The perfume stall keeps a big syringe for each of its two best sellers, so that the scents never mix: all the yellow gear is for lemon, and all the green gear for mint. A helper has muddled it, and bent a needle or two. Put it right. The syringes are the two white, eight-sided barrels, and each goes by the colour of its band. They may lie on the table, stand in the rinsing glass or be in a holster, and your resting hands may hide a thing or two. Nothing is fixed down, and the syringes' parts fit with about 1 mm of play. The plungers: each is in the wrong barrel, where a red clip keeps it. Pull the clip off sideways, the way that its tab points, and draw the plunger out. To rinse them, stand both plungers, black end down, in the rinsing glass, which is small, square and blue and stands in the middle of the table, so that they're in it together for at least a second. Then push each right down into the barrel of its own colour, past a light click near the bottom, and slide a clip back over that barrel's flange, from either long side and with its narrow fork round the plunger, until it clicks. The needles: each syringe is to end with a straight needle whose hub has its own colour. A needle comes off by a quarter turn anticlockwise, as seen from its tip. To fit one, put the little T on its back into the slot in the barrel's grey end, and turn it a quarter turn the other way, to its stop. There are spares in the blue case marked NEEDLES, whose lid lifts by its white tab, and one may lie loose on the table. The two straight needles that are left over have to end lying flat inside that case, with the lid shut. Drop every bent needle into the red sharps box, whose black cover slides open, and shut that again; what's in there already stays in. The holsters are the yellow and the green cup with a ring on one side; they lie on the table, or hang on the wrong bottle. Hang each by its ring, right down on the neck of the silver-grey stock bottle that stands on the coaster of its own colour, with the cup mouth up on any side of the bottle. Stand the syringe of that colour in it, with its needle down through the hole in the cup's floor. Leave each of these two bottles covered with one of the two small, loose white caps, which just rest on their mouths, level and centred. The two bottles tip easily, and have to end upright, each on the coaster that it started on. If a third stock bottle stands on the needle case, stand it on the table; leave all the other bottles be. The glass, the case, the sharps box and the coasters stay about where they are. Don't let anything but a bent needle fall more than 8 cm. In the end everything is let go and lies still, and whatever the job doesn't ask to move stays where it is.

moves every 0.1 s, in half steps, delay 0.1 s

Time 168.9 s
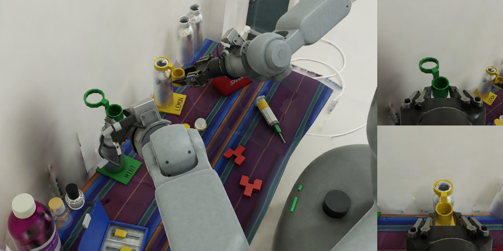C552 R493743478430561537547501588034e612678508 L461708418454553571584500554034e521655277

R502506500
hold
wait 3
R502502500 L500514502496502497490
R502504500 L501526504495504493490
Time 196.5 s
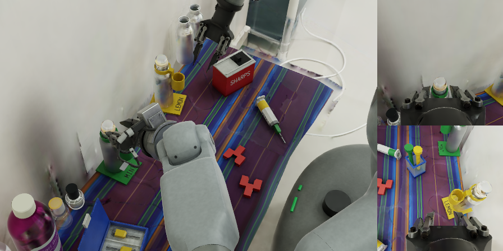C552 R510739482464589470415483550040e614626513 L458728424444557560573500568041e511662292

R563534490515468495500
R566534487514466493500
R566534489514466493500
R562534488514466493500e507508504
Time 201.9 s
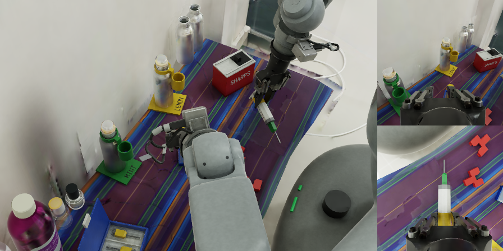C552 R547755464476597491415475454025e620625514 L496723421478564574596499529028e521655277

R486470469502494523490 L573514490495522495500
R486470467502494523490 L573520490495522495500
R482470470503494525490 L571524490493522494500
R484472466503494523490e521518506 L569526490493522494500
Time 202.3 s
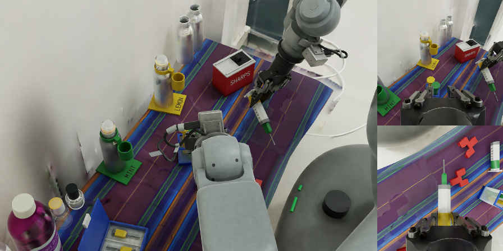C552 R543749459461592493422463450025e624626515 L510726420492567574599496514028e522654276

R483468464503494527490e519522506 L567528491493522494500
R476460458503492533490 L569530492493522494500
R488476471502494521490 L546520495495514495500
R490478467502494519490 L519510498
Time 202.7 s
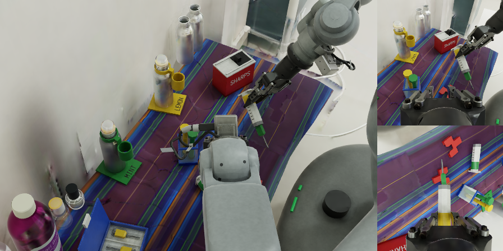C552 R538743452444582493433450445025e626629515 L522731418505570571600493500028e521655277

R476466467506494530490e505536507 L502504498
R477462452505490536490e503548507 L500504498
R474460456503492535490 L500504498
R472460458503492535490 L498504498e495484503
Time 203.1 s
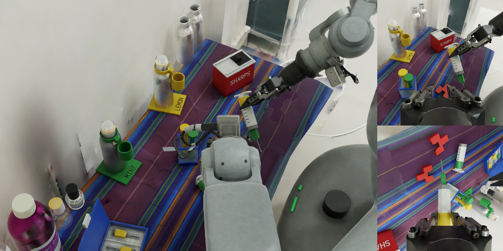C552 R533736446427568493449439439025e626636516 L524731418506570571600492498028e521655277

R471460461503492533490 L498504498e493482503
R481472484502498521490 L496502497
R480474490502498519490e533558497
R477474485503496523490e532562494
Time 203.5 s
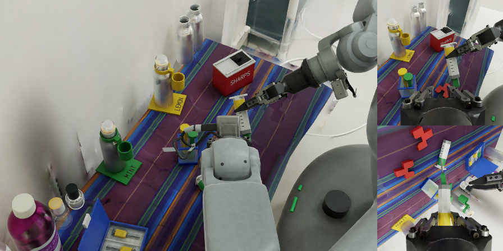C552 R529730438416553490465433435025e631651517 L524731418507571570600492498028e520653278

R478476489502498521490
R484484497501500515490
R482488496503498517490e524540493 Le495486503
R482490498504496521490e531546490 Le495484505
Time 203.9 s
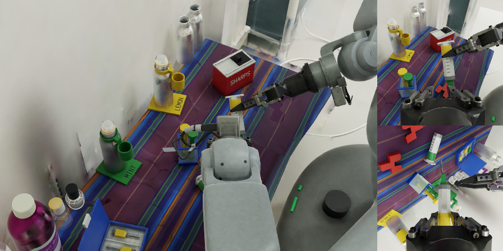C552 R526726435410542489476430433025e635660516 L524731418507571571600492498028e520652278

R481490504504498521490
R486494507503500513490
R490500508502498511490
R492500509502496513490e530522492
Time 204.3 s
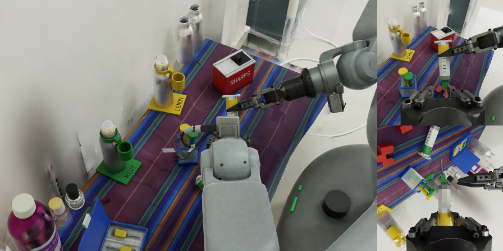C552 R523725435406531487486429431025e640667514 L524731418507571570600492499028e519651278

R493506517502500511490e535524491
R492504521502500511490
R491500514502500511490 Le495486505
R495502513503502505490 Le495486505
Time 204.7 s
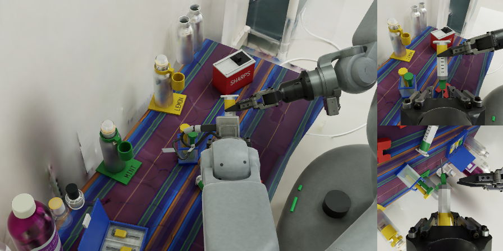C552 R522726436404524485493429430025e644671513 L524731418507571571600492499028e519650278

R497500505e511508496
R498496502e511508496
R497496504
R497496505
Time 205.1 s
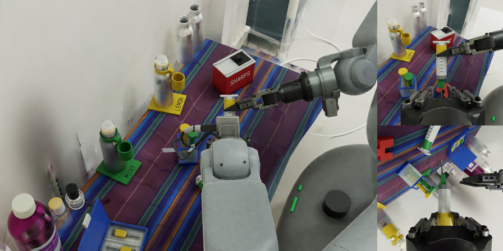C552 R522726436404523486493429430025e645672512 L524731418507571570600492499028e519649279

hold
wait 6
L501504506
L504508511
L507518518498502502500
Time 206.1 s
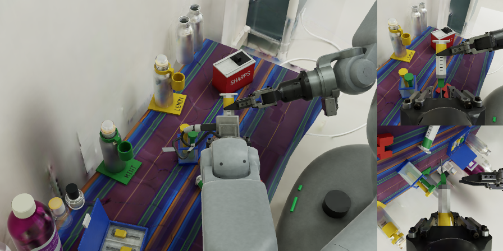C552 R522726437404523486493429429025e646673512 L524732419506571570600492499028e518649280

Re524516491 L505524524
Re531520488 L505528526496502499500
R497496505 L505528524
R497494504 L502522519
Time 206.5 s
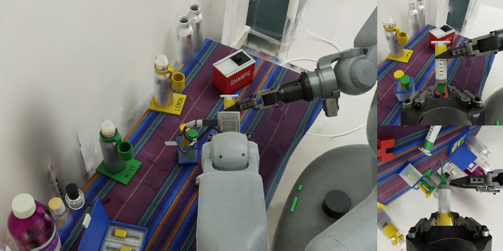C552 R522726437404523486493429429025e649675511 L525736424507572569600493498028e513651286

L502518513e485494523
Re516510493 L501510506500500500472e491490514
Re516510493 L500504500500500502472
R497496504 L500500500500500500482
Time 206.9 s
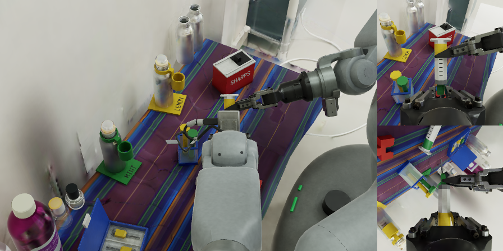C552 R522727437404523486493430429025e650676510 L525739426507572569600493497016e511651290

R498496502 L500500498500500500485
L500500498500500500485
L500500498500500500485
R500498500500490510490 L500500498500510490490
R500496500498480520490 L500502498500520482490
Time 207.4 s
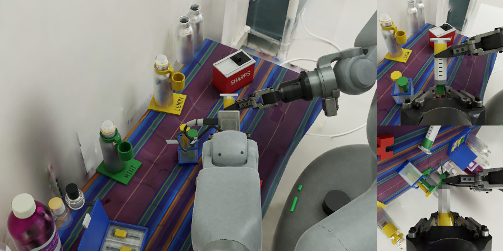C552 R522726437404522484495429429025e651676510 L525739426509572569600491496015e510651290

R499500504499476524490 L496502499501524476490
R499502504501476527490e520516490 L496504499499524473490
R499502504501476527490e515528485 L496504499499524473490
R495500505498476528490 L492502500501524476490
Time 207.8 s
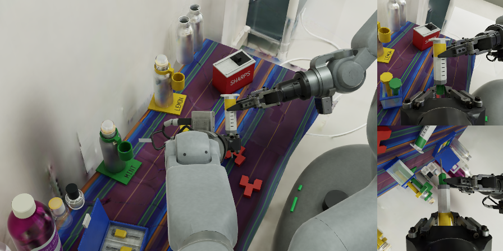C552 R523725436406505467520430431025e654676509 L527739426534568566594473479015e508650294

R493500505498476528490 L490502500501524476490
R495504503499476526490 L492506498499526473490
R495506503501476527490e484548480 L492506498499526473490
R493504505501476527490e481556474 L490506500501524474490
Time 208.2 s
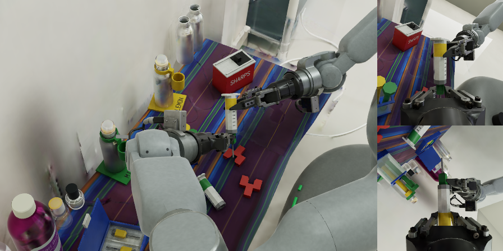C552 R523725435415486450547436439025e652682507 L527738425558558557581456461015e503651306

R491504506499478524490 L489506502501522476490
R491504506500480522490 L489506502500520478490
R491504506500490512490 L490508498498510487490
R491504504e501522486 L489510494
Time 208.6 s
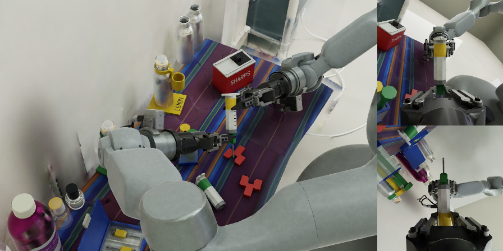C552 R523725436427473437566446448025e648691503 L527738426575547547566445449015e500656319

Re511518486 L497514483
L498520477
R497500504 L497530467499502504490
L497532463499504506490
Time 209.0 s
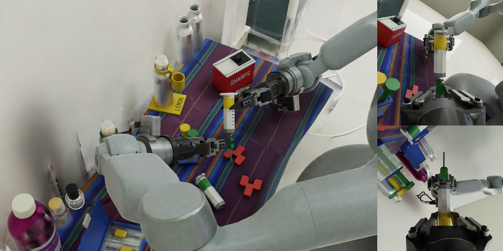C552 R522725436427472437566446448025e648694502 L526741423575547546566444449015e500657320

L493532464495508513490
Re508514489 L488530467494512521490
Re511516486 L481520474494516527490
R498496500 L481520474494518531490
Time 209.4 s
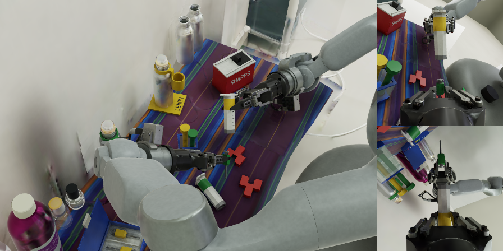C552 R523726436428473437566446448025e649694501 L523748416572557540569451447015e500655318

R496496499 L481520474493518533490e499474496
L483518474494518531490e499476496
L482516476494518529490
L480518476492518531490
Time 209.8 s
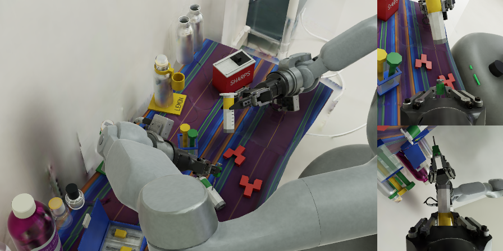C552 R522725436427472437566446448025e650696500 L518753411560574528572465440015e500649318

Re508512489 L483520474492518531490
Re511514488 L485520474494520531490
R497496504 L483520472492520531490
R497496504 L485520474492518531490
